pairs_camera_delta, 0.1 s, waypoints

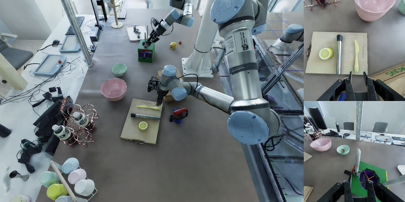R -22 -526 1379, -69 55 47, -24 -79 57, 41. L 45 7 1099, -17 56 81, 16 -80 58, 42. Camera 1000, 1 -59 -81

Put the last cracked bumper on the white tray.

R: position x=-30 y=+24 z=+20 rotation rx=-0.1 ry=+0.1 rz=+0.1 grip=+1 | L: position x=+1 y=+0 z=+0 rotation rx=+0.4 ry=+0.3 rz=+0.5 grip=-1
